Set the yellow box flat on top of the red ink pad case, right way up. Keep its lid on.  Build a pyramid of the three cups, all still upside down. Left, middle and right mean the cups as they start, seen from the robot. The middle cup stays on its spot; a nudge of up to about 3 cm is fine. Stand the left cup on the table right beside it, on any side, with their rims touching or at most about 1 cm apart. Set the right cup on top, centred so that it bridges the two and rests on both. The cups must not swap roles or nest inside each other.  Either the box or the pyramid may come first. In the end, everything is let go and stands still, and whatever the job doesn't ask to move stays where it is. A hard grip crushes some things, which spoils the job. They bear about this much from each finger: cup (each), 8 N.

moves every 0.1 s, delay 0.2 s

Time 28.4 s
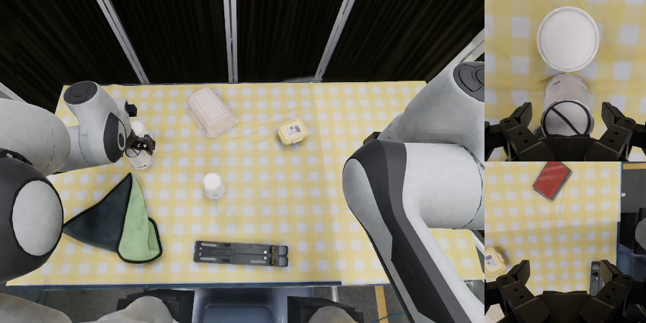C568 R566644293501600499495499400085e560560176 L418707338500600501600500508085e432563257

L525462487499508500500
L543473479499514500500
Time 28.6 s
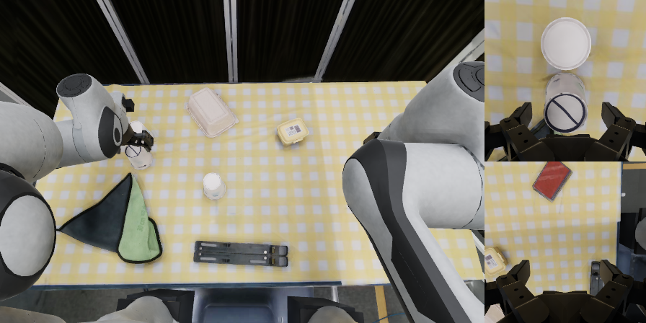C568 R566644293501600499495499400085e560560176 L419697338500600501600500507085e433559250

L560490471500519500500
L561495471500523501500
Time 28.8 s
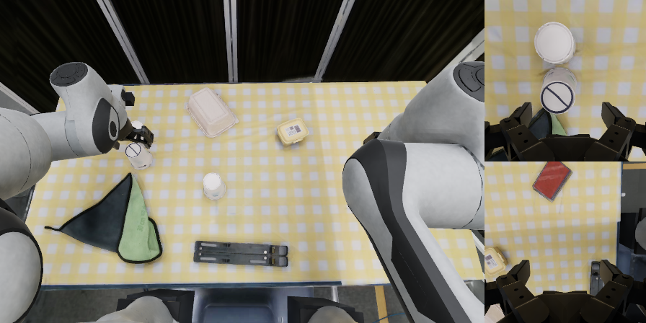C568 R566644293501600499495499400085e560560176 L427691334500600500600500496085e435557243

L560499472500525501500
L562500473500526500500
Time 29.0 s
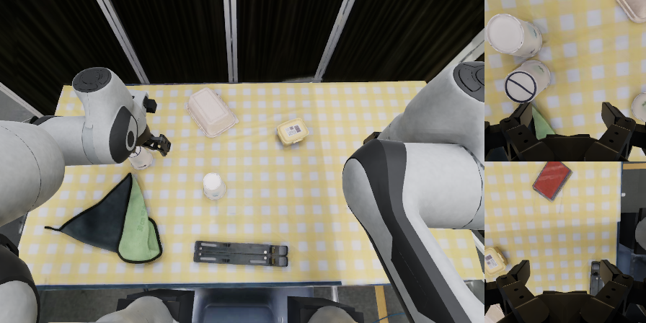C568 R566644293501600499495499400085e560560176 L437690330500600500599500484085e437555239

L561503473500524500500
L559504473501522500500
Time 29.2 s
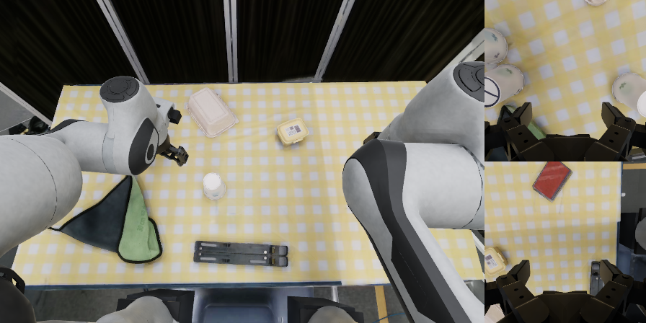C568 R566644293501600499495499400085e560560176 L454690323500600500592500460085e440554234

L549505477501517500500
L539505482500511500500
